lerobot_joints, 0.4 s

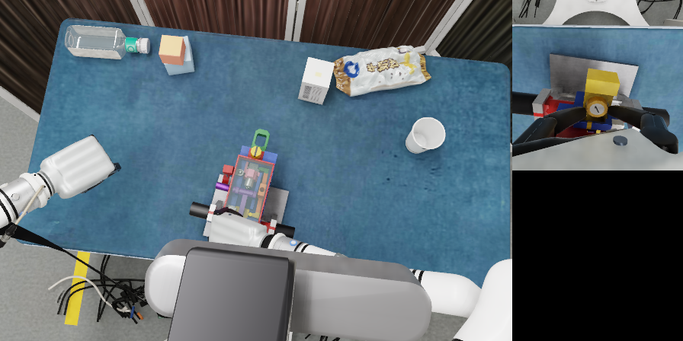R joints 55 -79 27 -117 -46 12 -90, 266 34 141, 16 0 -99, -3 100 0, 22, tips -10 77 128, -8 122 134, -15 88 81, -33 87 76, -52 92 73. L joints 7 -80 -98 -102 -114 53 248, 336 303 201, 1 0 -100, 72 -70 1, 0, tips -8 90 130, -5 113 139, 6 89 89, 23 90 84, 42 97 82. Camera 197 -20 1105, 21 3 -98, 13 -99 0
{"right_j1.pos": 54.8, "right_j2.pos": -79.4, "right_j3.pos": 26.9, "right_j4.pos": -116.6, "right_j5.pos": -45.9, "right_j6.pos": 12.3, "right_j7.pos": -90.3, "right_grip.pos": 21, "right_thumb_x.pos": -10.1, "right_thumb_y.pos": 76.9, "right_thumb_z.pos": 128.3, "right_index_x.pos": -8.3, "right_index_y.pos": 122.3, "right_index_z.pos": 133.9, "right_middle_x.pos": -15.0, "right_middle_y.pos": 88.0, "right_middle_z.pos": 80.8, "right_ring_x.pos": -32.8, "right_ring_y.pos": 87.3, "right_ring_z.pos": 75.8, "right_little_x.pos": -51.9, "right_little_y.pos": 92.3, "right_little_z.pos": 72.8, "left_j1.pos": 7.1, "left_j2.pos": -80.3, "left_j3.pos": -98.5, "left_j4.pos": -102.2, "left_j5.pos": -114.4, "left_j6.pos": 52.9, "left_j7.pos": 248.2, "left_grip.pos": 0, "left_thumb_x.pos": -7.6, "left_thumb_y.pos": 90.0, "left_thumb_z.pos": 130.3, "left_index_x.pos": -5.3, "left_index_y.pos": 112.5, "left_index_z.pos": 139.0, "left_middle_x.pos": 5.6, "left_middle_y.pos": 88.9, "left_middle_z.pos": 88.8, "left_ring_x.pos": 23.4, "left_ring_y.pos": 89.9, "left_ring_z.pos": 84.1, "left_little_x.pos": 41.9, "left_little_y.pos": 96.8, "left_little_z.pos": 81.7}

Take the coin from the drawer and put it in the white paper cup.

{"right_j1.pos": 54.8, "right_j2.pos": -78.8, "right_j3.pos": 27.5, "right_j4.pos": -116.8, "right_j5.pos": -45.7, "right_j6.pos": 11.3, "right_j7.pos": -89.8, "right_grip.pos": 11, "right_thumb_x.pos": -10.1, "right_thumb_y.pos": 76.7, "right_thumb_z.pos": 128.4, "right_index_x.pos": -8.3, "right_index_y.pos": 122.3, "right_index_z.pos": 133.9, "right_middle_x.pos": -15.0, "right_middle_y.pos": 88.0, "right_middle_z.pos": 80.8, "right_ring_x.pos": -32.8, "right_ring_y.pos": 87.3, "right_ring_z.pos": 75.9, "right_little_x.pos": -51.9, "right_little_y.pos": 92.3, "right_little_z.pos": 72.8, "left_j1.pos": 7.1, "left_j2.pos": -80.3, "left_j3.pos": -98.5, "left_j4.pos": -102.2, "left_j5.pos": -114.4, "left_j6.pos": 52.9, "left_j7.pos": 248.2, "left_grip.pos": 0, "left_thumb_x.pos": -7.6, "left_thumb_y.pos": 89.5, "left_thumb_z.pos": 130.6, "left_index_x.pos": -5.3, "left_index_y.pos": 112.4, "left_index_z.pos": 138.9, "left_middle_x.pos": 5.6, "left_middle_y.pos": 88.9, "left_middle_z.pos": 88.8, "left_ring_x.pos": 23.4, "left_ring_y.pos": 89.9, "left_ring_z.pos": 84.1, "left_little_x.pos": 41.9, "left_little_y.pos": 96.8, "left_little_z.pos": 81.7}
